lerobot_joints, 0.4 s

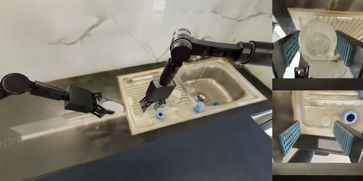R joints -4 41 -108 89 78 58, 395 -177 134, 6 17 -98, 1 -98 -17, 56. L joints 10 50 -91 66 -53 50, 446 8 165, 0 -67 -74, 100 2 -2, 52. Torso joints 378. Base. Head -17 53. Camera 107 -16 709, 58 -18 -79, -30 -95 0
{"right_j1.pos": -3.8, "right_j2.pos": 41.3, "right_j3.pos": -107.6, "right_j4.pos": 88.9, "right_j5.pos": 77.7, "right_j6.pos": 58.2, "right_grip.pos": 67, "left_j1.pos": 10.4, "left_j2.pos": 49.7, "left_j3.pos": -90.7, "left_j4.pos": 65.9, "left_j5.pos": -52.8, "left_j6.pos": 50.3, "left_grip.pos": 61, "t1.pos": 377.9, "forward.pos": 0.0, "left.pos": 0.0, "turn_left.pos": 0.0, "pan.pos": -17.2, "tilt.pos": 52.6}

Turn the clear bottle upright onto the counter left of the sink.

{"right_j1.pos": -10.8, "right_j2.pos": 54.1, "right_j3.pos": -98.0, "right_j4.pos": 80.4, "right_j5.pos": 84.4, "right_j6.pos": 67.0, "right_grip.pos": 63, "left_j1.pos": 2.4, "left_j2.pos": 74.1, "left_j3.pos": -74.5, "left_j4.pos": 81.8, "left_j5.pos": -72.3, "left_j6.pos": 32.0, "left_grip.pos": 55, "t1.pos": 377.9, "forward.pos": 0.0, "left.pos": 0.1, "turn_left.pos": 0.2, "pan.pos": -17.1, "tilt.pos": 52.6}
